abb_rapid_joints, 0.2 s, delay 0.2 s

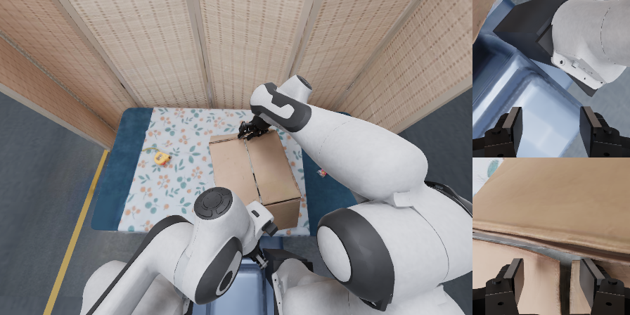R joints 3 18 9 -112 36 123 -69, 564 -20 203, -13 52 -84, 21 -82 -54, 42. L joints -22 -50 -27 -159 -48 103 -23, 113 -57 291, -32 -31 -90, -64 -62 45, 42. Camera 174 2 889, 39 2 -92, 5 -100 0
T_ROB_R: MoveAbsJ [3.4,18.3,9.3,-111.6,35.8,122.6,-68.7], vmax, fine, tool0;
T_ROB_R: g_MoveTo 42.3;
T_ROB_L: MoveAbsJ [-21.9,-49.8,-27.1,-159.3,-48.2,102.9,-23.2], vmax, fine, tool0;
T_ROB_L: g_MoveTo 42.3;

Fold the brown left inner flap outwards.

T_ROB_R: MoveAbsJ [2.8,18.0,9.9,-112.6,36.2,122.8,-69.4], vmax, fine, tool0;
T_ROB_L: MoveAbsJ [-22.1,-50.4,-27.5,-159.9,-48.4,103.4,-23.4], vmax, fine, tool0;
